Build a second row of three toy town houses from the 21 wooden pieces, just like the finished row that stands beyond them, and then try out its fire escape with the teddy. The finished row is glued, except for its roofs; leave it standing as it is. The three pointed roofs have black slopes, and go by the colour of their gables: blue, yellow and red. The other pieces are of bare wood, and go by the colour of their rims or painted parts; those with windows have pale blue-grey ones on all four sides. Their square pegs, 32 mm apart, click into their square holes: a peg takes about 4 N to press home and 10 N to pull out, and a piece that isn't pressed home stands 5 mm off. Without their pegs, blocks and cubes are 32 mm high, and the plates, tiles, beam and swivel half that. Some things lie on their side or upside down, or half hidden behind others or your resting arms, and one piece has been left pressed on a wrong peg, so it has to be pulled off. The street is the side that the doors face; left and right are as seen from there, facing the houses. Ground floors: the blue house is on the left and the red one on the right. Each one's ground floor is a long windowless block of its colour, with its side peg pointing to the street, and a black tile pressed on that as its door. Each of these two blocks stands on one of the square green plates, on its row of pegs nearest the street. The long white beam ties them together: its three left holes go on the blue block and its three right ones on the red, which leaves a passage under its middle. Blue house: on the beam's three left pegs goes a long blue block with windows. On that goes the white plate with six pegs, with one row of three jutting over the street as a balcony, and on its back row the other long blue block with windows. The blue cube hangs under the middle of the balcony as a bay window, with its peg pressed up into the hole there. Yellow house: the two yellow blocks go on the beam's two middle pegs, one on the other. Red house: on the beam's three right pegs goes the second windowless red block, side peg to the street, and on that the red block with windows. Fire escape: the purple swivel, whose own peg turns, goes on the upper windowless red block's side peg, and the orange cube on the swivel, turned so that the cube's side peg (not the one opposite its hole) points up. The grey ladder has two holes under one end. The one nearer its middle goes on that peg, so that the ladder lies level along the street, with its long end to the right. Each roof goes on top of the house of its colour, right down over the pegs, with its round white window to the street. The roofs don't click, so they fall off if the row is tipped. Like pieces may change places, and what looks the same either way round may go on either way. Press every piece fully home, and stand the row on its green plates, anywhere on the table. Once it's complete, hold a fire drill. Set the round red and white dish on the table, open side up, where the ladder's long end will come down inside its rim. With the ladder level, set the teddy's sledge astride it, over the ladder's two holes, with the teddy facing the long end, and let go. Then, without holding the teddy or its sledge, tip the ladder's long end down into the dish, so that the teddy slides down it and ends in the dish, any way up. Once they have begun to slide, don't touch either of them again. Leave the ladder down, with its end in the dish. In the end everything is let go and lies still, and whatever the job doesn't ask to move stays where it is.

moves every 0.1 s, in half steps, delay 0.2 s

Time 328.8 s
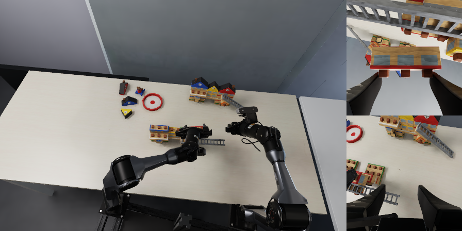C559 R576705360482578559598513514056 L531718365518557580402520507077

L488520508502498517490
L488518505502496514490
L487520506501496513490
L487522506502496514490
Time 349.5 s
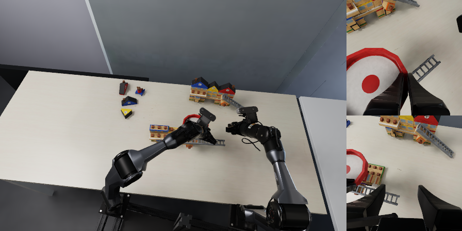C559 R576705360482578559598513514056 L545715356545580539573492432007

L546460443494506478494
L553454437494506476494
L544456450497506479494
L546462449503510482494
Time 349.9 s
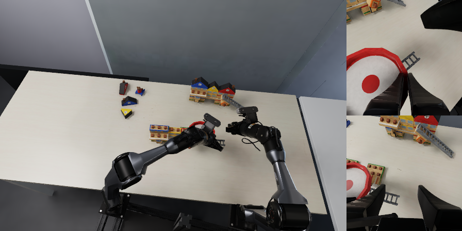C559 R576705360482578559598513514056 L552713346551579533570483431007

L550468445510514484494
L555470438512516484494
L552484441520524493494
L540500451530528503494
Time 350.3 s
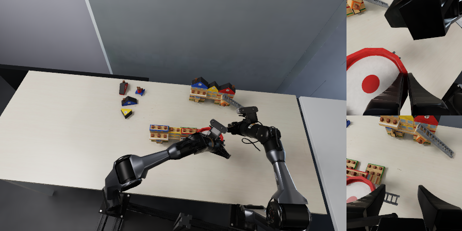C559 R576705360482578559598513514056 L560709334560574529563477426007

L527514468536532511494
L520522477539534517494
L512526487538534519494
L508526488538534519494
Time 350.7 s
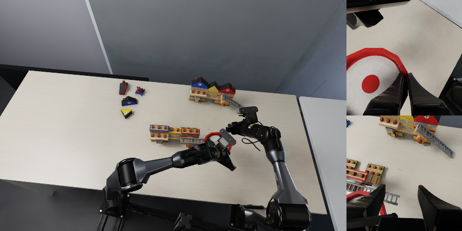C559 R576705360482578559598513514056 L565710327562573529553488416007

L503526492538534522494
L503524495538536522494
L502524496535536522494
L500524497535536525494
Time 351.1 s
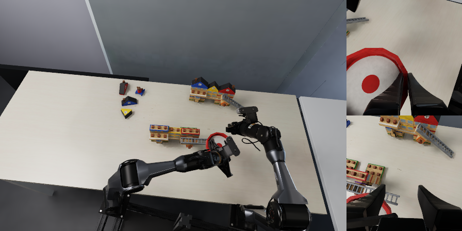C559 R576705360482578559598513514056 L565715325559575531537509407007

L497526497532538525494
L496526498534538526494
L496524498531540526494
L497526497528540526494
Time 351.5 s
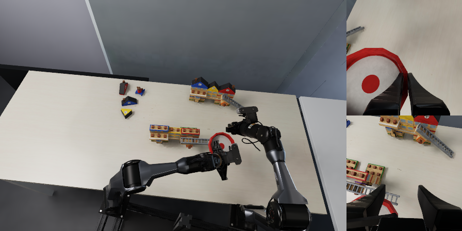C559 R576705360482578559598513514056 L565719324556577531515528405007

L504528489521542524494
L513528481514544522494
L531524459496538511494
L544520445482530500494
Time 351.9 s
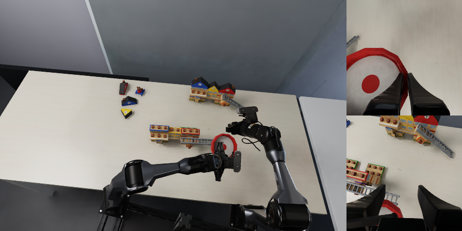C559 R576705360482578559598513514056 L565724323552580529489540409007

L543512449479520494494
L546512446471510491494
L550514442465504488494
L541510453471500491494
